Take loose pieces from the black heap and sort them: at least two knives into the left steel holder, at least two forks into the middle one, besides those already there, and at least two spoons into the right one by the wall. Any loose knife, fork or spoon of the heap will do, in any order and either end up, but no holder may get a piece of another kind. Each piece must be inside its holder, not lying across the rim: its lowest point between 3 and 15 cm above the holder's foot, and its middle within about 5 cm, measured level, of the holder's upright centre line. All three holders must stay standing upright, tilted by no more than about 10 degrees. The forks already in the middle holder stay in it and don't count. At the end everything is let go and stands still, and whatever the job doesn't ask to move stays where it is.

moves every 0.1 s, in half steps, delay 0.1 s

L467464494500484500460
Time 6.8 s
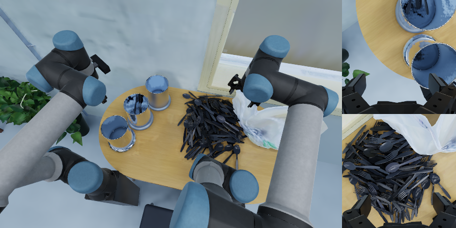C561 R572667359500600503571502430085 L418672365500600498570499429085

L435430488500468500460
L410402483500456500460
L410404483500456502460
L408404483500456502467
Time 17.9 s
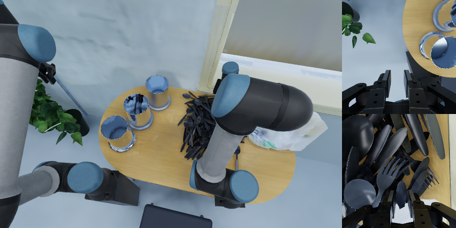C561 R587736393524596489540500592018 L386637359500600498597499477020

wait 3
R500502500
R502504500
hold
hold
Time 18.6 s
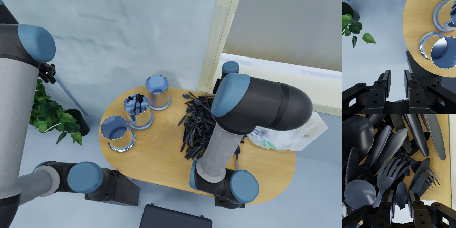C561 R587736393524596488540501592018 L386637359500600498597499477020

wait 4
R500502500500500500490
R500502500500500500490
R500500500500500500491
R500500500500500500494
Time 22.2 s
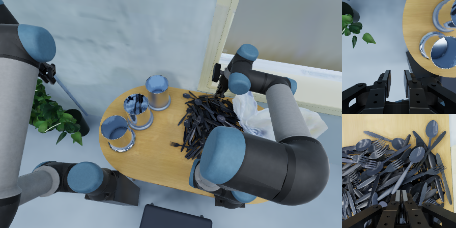C561 R557698384480598499523506597001 L386637359500600498597499477020

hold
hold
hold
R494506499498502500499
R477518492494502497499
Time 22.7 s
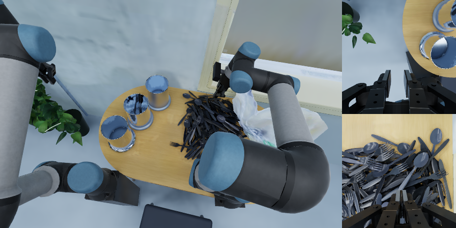C561 R555694382478597498518506598001 L386637359500600498597499477020

R451536479491504492499
R425554464488504488499
R408566448487506483499
R396576434487506481499
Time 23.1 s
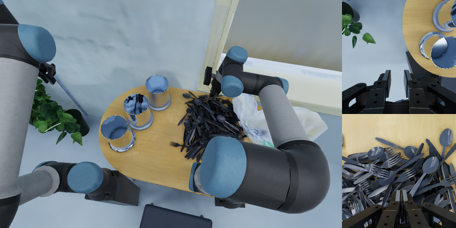C561 R546700378483598494521510597001 L386637359500600498597499477020

R393582419488508477499
R394584405490508476499
R402584394495508473499
R413580388499508473499
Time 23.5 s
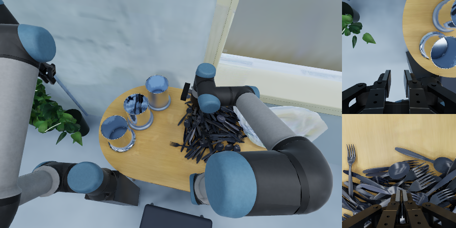C561 R527714363496599488527513595001 L386637359500600498597499477020

R425574388501508472499
R440564393505508474499
R455556402506506479499
R469546415507506483499
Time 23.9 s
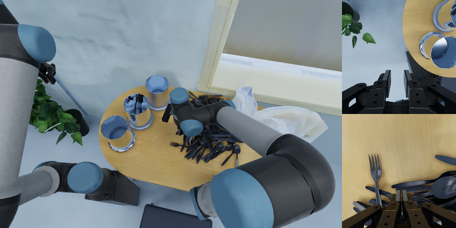C561 R514727343512599489534506594001 L386637359500600498597499477020

R479534435506504487499
R489522459504502491499
R495512481
R499506494
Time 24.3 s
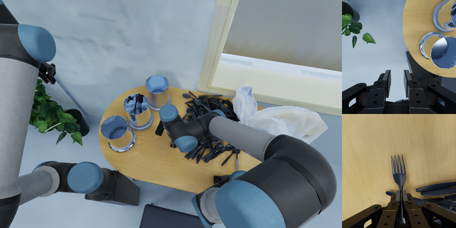C561 R510732333519598493536500593001 L386637359500600498597499477020

hold
hold
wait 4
R500502500500500498517
R500504500499498496517
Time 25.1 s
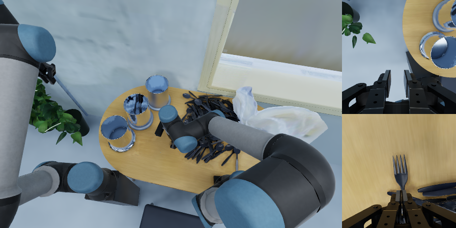C561 R510732332520598492536500593001 L386637359500600498597499477020

R500504500499498494516
R500504502497496493500
R500504502499496496500
R500504502497496495500
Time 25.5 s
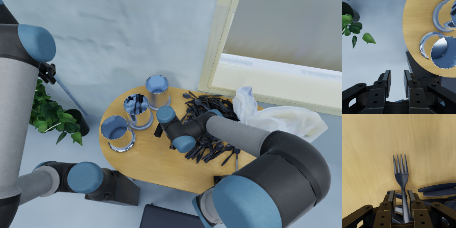C561 R510733332523597492535500594018 L386637359500600498597499477020

R502504502499498494500
R502504502497498493500
R500504502
R500502502499498496500
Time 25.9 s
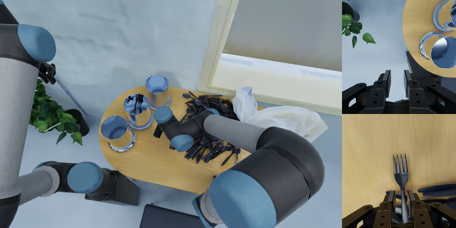C561 R511734332527596491533500594018 L386637359500600498597499477020

R500502502499498494500
R499504504497496493500
R499504504497496493500
R499504504499496496500
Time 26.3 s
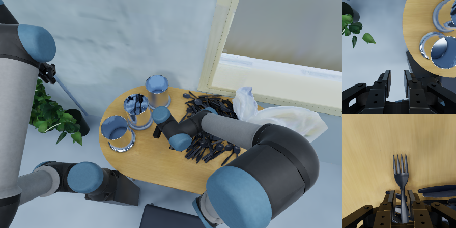C561 R511735332531595490531500595018 L386637359500600498597499477020

R500504502499498494500
R500504502499498496500
R500504502497498493500
hold
